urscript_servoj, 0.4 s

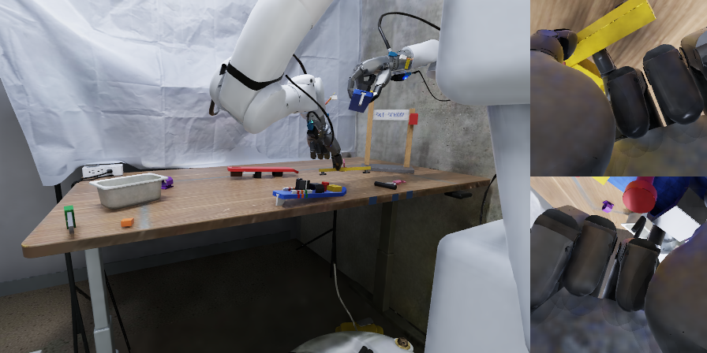R joints -46 -62 -5 -106 0 54 42, 396 -123 293, 2 31 -95, -61 -75 -26, 41, tips -73 -140 220, -72 -192 221, -31 -144 124, -10 -148 122, 4 -150 111. L joints 35 34 50 -117 45 14 -47, 411 -55 72, -24 -17 -96, 93 -31 -18, 16, tips -48 148 223, -46 173 224, -23 143 133, -3 147 129, 11 154 117. Camera -321 512 228, 90 -39 -20, -40 -92 0
servoj([-0.8017, -1.0862, -0.0789, -1.8532, -0.0074, 0.9435, 0.7335]) # right
rq_move(145) # right
set_thumb([-0.073, -0.140, 0.220]) # right
set_index([-0.072, -0.192, 0.221]) # right
set_middle([-0.031, -0.144, 0.124]) # right
set_ring([-0.010, -0.148, 0.122]) # right
set_little([0.004, -0.150, 0.111]) # right
servoj([0.6117, 0.5870, 0.8796, -2.0455, 0.7809, 0.2527, -0.8255]) # left
rq_move(212) # left
set_thumb([-0.048, 0.148, 0.223]) # left
set_index([-0.046, 0.173, 0.224]) # left
set_middle([-0.023, 0.143, 0.133]) # left
set_ring([-0.003, 0.147, 0.129]) # left
set_little([0.011, 0.154, 0.117]) # left

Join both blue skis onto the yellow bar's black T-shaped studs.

rq_move(255) # right
servoj([0.8142, 0.6391, 0.7463, -2.3605, 0.8072, 0.6158, -0.9407]) # left
rq_move(255) # left
